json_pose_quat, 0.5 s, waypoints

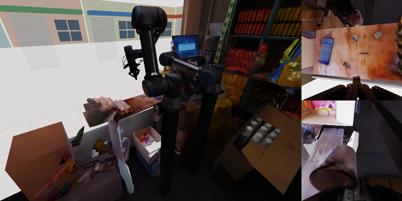R 249 155 -46, -4 72 -69, -100 -6 0, 10. L 568 230 242, -2 -19 -98, -4 98 -19, 1. Camera -638 843 717, 73 -48 -48, -55 -83 0
{"right": {"position": [0.249, 0.155, -0.046], "rotation": [0.270, -0.670, 0.631, 0.283], "gripper": 0.010}, "left": {"position": [0.568, 0.230, 0.242], "rotation": [0.012, 0.016, -0.995, 0.097], "gripper": 0.001}}

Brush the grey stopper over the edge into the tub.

{"right": {"position": [0.258, 0.153, -0.052], "rotation": [0.282, -0.671, 0.625, 0.281], "gripper": 0.000}, "left": {"position": [0.567, 0.230, 0.241], "rotation": [0.012, 0.017, -0.995, 0.098], "gripper": 0.000}}
